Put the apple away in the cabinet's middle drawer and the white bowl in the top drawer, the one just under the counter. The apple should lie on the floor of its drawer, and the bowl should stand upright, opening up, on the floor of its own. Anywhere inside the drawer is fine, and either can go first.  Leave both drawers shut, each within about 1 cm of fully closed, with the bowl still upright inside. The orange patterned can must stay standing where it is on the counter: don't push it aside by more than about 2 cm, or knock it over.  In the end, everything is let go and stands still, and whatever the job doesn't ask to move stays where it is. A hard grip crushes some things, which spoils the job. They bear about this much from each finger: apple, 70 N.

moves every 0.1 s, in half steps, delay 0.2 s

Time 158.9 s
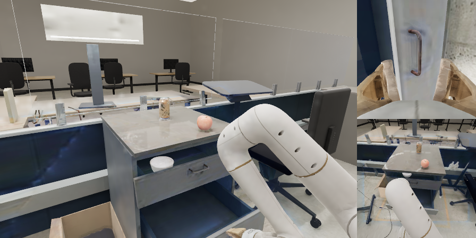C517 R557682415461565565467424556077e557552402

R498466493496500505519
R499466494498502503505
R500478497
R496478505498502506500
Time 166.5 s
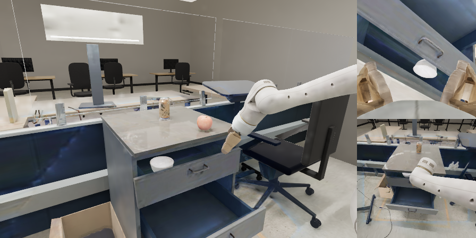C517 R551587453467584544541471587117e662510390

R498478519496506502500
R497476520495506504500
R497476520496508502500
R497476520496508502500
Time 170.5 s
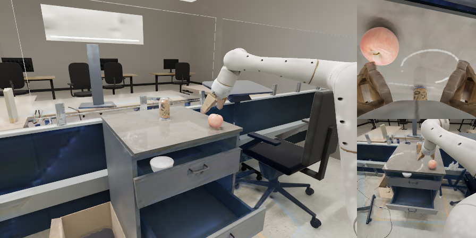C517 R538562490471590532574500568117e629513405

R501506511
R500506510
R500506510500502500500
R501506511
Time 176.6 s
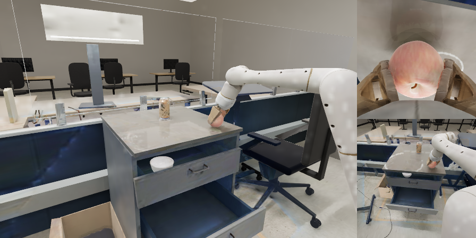C517 R547579506473591530575500567078e628518412

R504476485
R504476485
R505474481
R505472476
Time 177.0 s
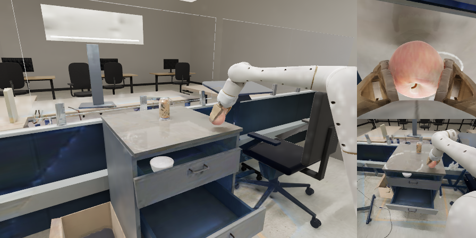C517 R548576503472591530575500567078e631516410

R505474481
R503482490
R501488498
R500492500
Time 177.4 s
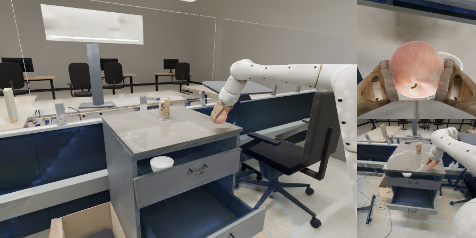C517 R549573499472591530575500567078e633515408

R499492502
R499492502
R500492503
R502492501
R500494500
hold
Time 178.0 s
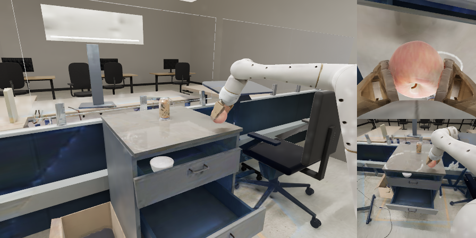C517 R549572499472591531575500567078e634515407

hold
hold
R506500489
R509500479
R512498471
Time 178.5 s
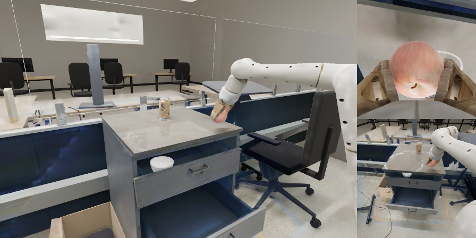C517 R549571498472591531575500566078e635514407

R511498473
R512498474
R513500473
R513500473
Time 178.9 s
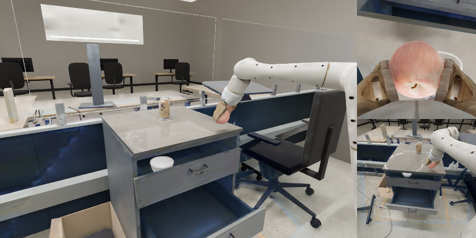C517 R551571493472591531575500566078e639513404

R513498473
R512498474
R514500475
R514502475
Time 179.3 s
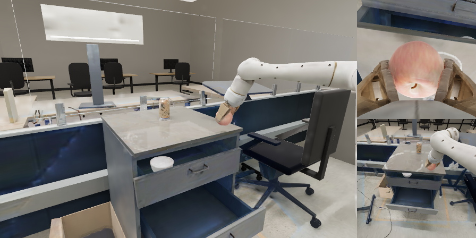C517 R553571488472591531575500567078e643512401

R515500474
R513500473
R512500474
R512504474
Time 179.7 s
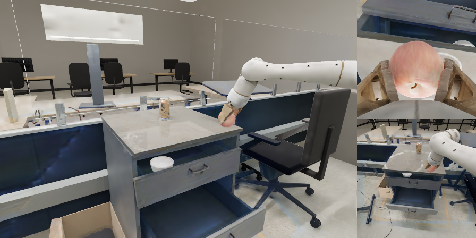C517 R556572483472591531575501566078e648511399

R514506475
R514508475
R514508475
R513506477
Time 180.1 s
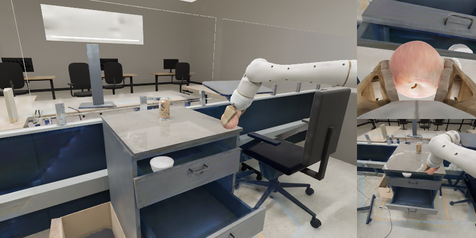C517 R558573477472591531575501567078e652510396

R511512479
R510518480
R511520479
R511520479
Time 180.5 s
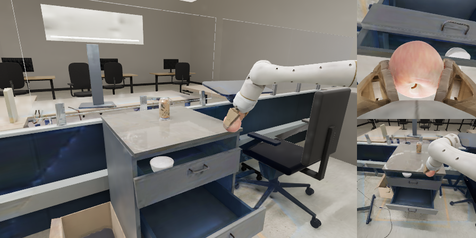C517 R560575473472591531575501567078e656510393

R511518483
R508522486
R506526489
R507530490
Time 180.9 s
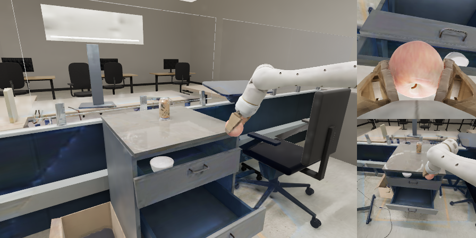C517 R561578469472591531575501567078e659509392

R507530490
R506526492
R504526495
R502530497
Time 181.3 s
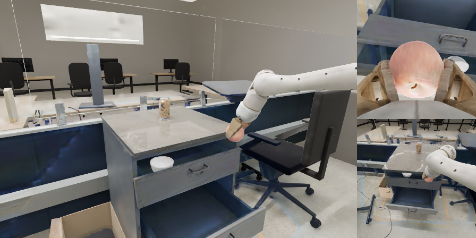C517 R562584467472591531575501567078e660509391

R504532498
R503534500
R503534500
R501534498
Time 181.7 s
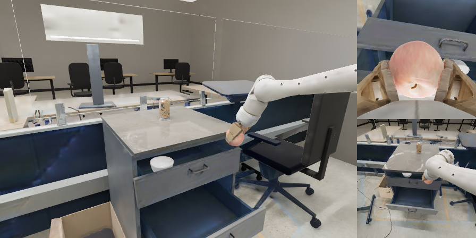C517 R562589466471591531575501567078e660509391

R501534498
R502536501
R502536501
R503534500
